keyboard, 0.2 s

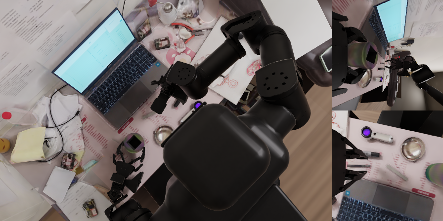R 21 1159 217, -1 100 -2, -87 0 50, 35. L -137 1163 -9, 31 14 94, 95 0 -32, 83. Camera 1217, 0 99 11, 100 0 0

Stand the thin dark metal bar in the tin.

R> d1 f2 w3 x1 L> x11
